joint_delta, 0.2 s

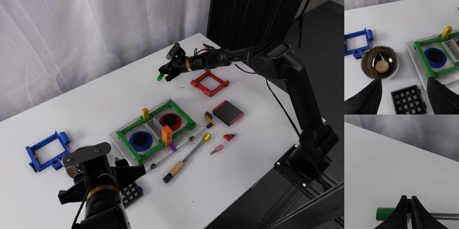R joints -4 137 -93 -78 -25 64, 606 -179 63, 75 44 -49, 50 -87 -2, 5. L joints -18 49 -35 -2 30 2, 261 224 228, 75 -19 -64, -27 -96 -2, 54. Camera 0 227 697, 49 -37 -79, -60 -80 0

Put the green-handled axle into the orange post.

R500500500503500499495 L500500500500500500499
